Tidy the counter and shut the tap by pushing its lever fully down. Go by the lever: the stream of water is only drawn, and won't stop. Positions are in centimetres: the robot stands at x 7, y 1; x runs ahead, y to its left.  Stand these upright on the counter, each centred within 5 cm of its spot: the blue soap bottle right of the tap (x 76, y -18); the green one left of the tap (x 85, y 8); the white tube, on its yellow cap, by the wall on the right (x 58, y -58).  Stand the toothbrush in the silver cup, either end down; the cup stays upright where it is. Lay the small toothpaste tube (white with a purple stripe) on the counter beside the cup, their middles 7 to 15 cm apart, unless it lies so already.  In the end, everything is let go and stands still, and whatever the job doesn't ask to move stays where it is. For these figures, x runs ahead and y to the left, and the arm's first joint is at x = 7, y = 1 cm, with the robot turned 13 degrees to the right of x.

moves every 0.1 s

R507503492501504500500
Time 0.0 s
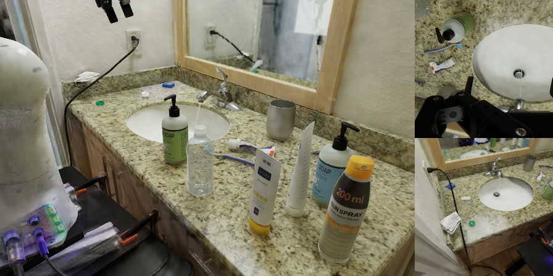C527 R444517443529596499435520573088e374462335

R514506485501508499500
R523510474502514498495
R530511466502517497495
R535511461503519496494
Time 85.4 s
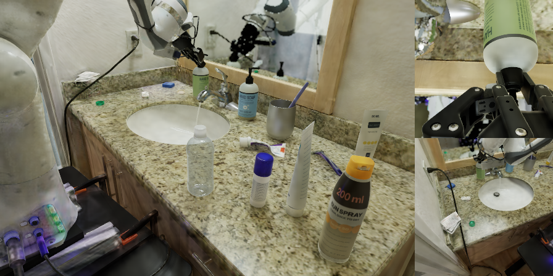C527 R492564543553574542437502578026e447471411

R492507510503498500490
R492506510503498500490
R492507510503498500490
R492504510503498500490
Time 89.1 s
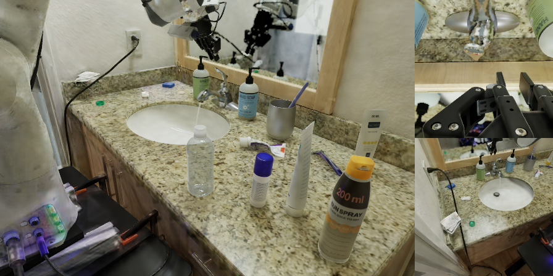C527 R506554523536588529439499579021e447464398

R522501466489499512482
R520505473490499511490
R509516483493498509493
R499527492496498507500
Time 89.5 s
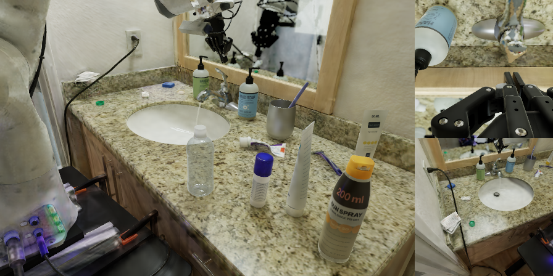C527 R514555515531593522440501580006e450464395

R487531493498497506500
R480531489498497505500
R476529485499497503494
R476525482499498502514
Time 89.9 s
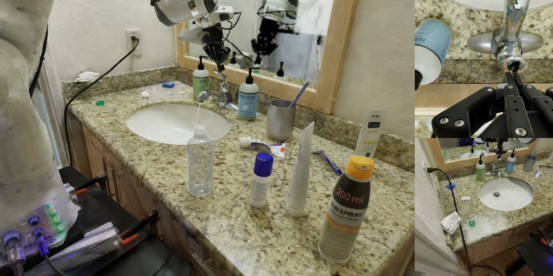C527 R511563514527594522439499579004e452465396

R479522481
R481521479
R483519480498500500494
R486517481498500500486
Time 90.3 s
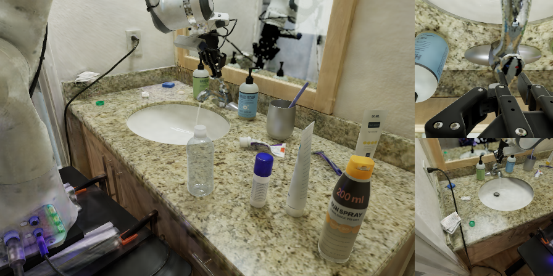C527 R507567513526594522438499579020e451465395

R487516482498500500486
R486517482498501501486
R486519482
R486520482497501502490
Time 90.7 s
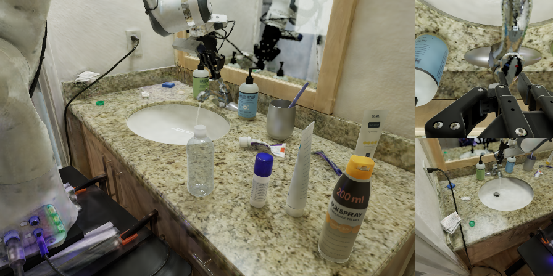C527 R506569512527593523438499579020e450464395

R486521482497501502490
R487520483497501502490
R489517484497500502490
R490515485497500502490
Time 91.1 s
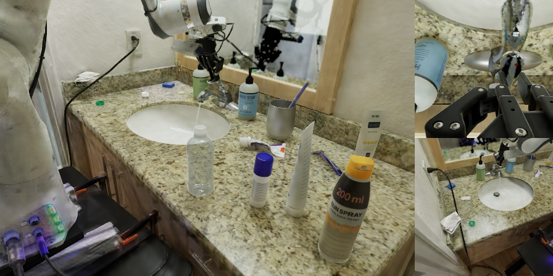C527 R506570511527593523438499579020e450464395

R490515485497500502490
R490515485497500502490
R490515485497500502490
R490515485497500502490
R490515485497500502490
R490515485497500502490
R490515485497500502514
R490515485497500502509
R490515485497500502509
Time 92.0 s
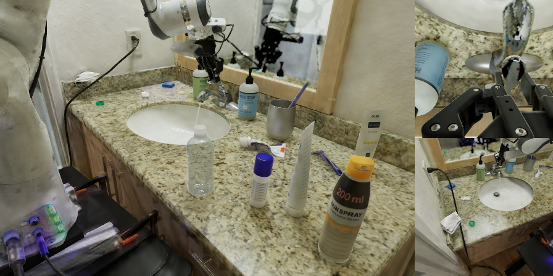C527 R505572510527594522438499579028e450464395

R491511488
R495505491
R498501493
R501498494
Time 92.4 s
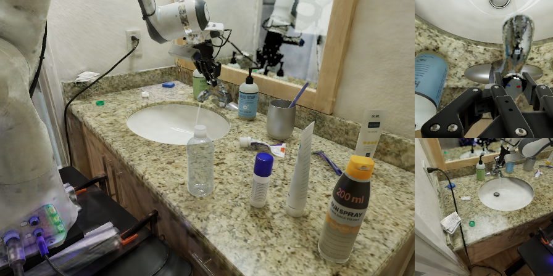C527 R503575509525594522438499578029e450464395

R501497495
R501497495
R501497495
R505489499499501499516
R508481504499501499516
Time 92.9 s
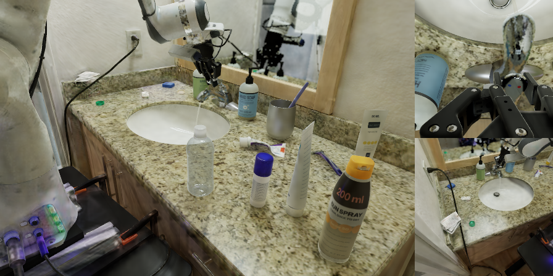C527 R503574508526594521438499579036e450464395

R507470505499501499514
R504461509500500500506
R495448505500499500510
R487439501500498501508
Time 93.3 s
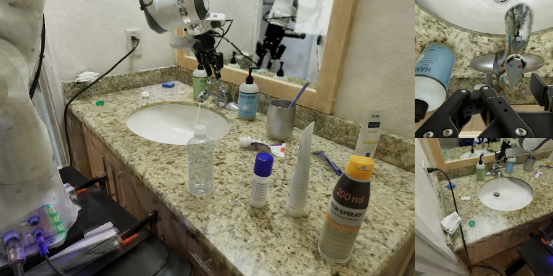C527 R504565508527594520440500580052e446461393

R477436491500498500519
R469436482500498500513
R466445475499498499522
R465452471498498499513
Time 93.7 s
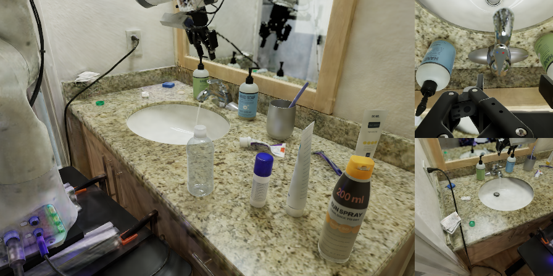C527 R497548505525594522440498580072e433454388

R469461473498497498518
R474466477498497498510
R480474484499497498510
R485479489
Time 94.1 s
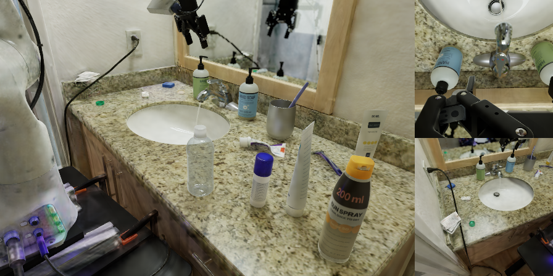C527 R490540498527594520441499580087e417449384

R490486495
R494491500500497500500
R497494503500497501500
R498495506500497501500
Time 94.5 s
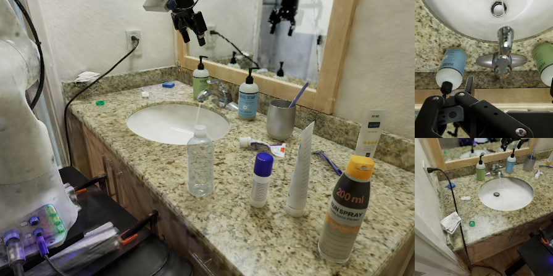C527 R488539495528594520441501581088e412448383

R498494507500496501500
R497494508500496501500
R497494508500497501500
R498494508
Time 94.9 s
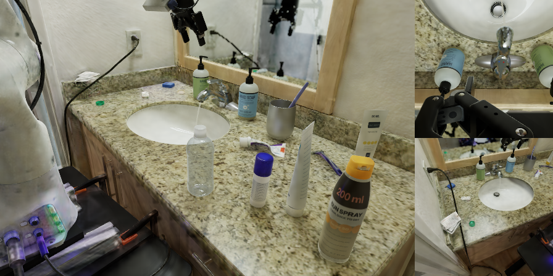C527 R488538496527594520439501579088e412449383

R499494506
R500497505
R501499503
R501502502
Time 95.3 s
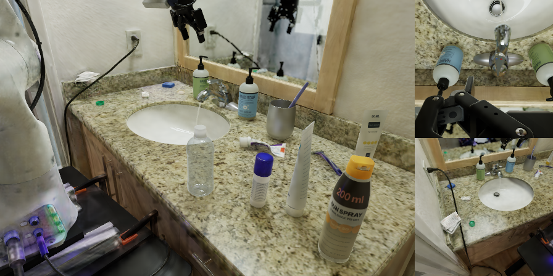C527 R488536497527594520439501579088e412449383

R500503502
R500503502
R500502501
hold
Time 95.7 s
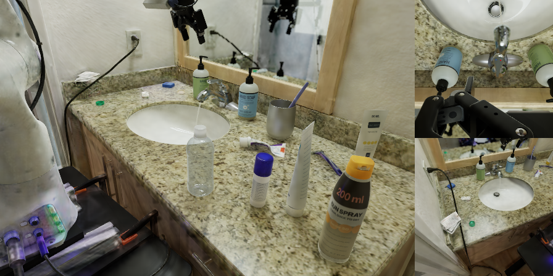C527 R488537497526594520439500579088e413449383

hold
hold
hold
hold
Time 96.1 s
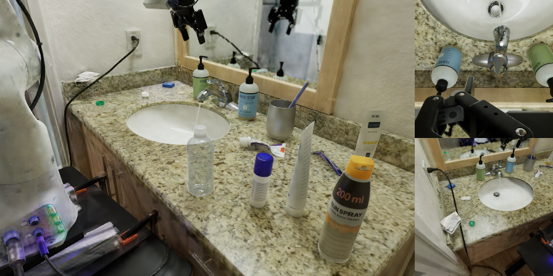C527 R488537497526594520439500579088e413449383

hold
hold
hold
hold
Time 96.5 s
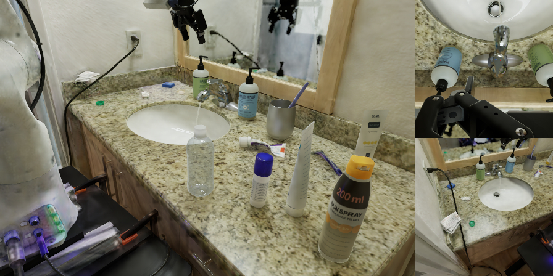C527 R488537497526594520439500579088e413449383

hold
hold
hold
hold
